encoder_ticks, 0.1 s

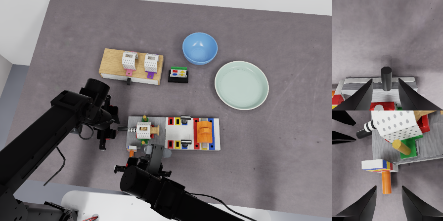R joints 71 104 64 -13 19 72, 198 102 57, 48 44 -76, 0 -87 -50, 31. L joints -14 99 67 -53 14 -108, 300 184 49, 2 -26 -97, 100 7 0, 30. Camera 144 5 763, 31 3 -95, 9 -100 0
2856,3231,2772,1903,2263,2866,31,1884,3173,2806,1446,2211,817,30

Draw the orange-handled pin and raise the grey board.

2853,3240,2757,1945,2253,2826,31,1884,3173,2806,1446,2211,817,30
